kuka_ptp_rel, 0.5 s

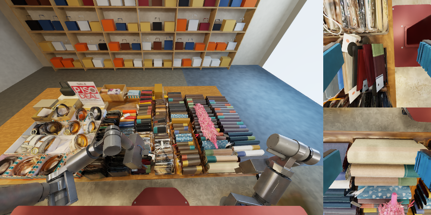R joints 122 -107 106 116 -30 -132 -33, 231 -434 217, 14 0 -99, -5 100 0, 74. L joints -109 -90 149 -107 -26 98 21, 291 85 195, -1 -34 -94, -100 0 1, 74. Torso joints 305. Base. Camera 58 -1 841, 71 0 -70, 0 -100 1

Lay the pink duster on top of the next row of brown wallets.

SET_base({forward 23.3, left 9.9, turn_left 0.00})
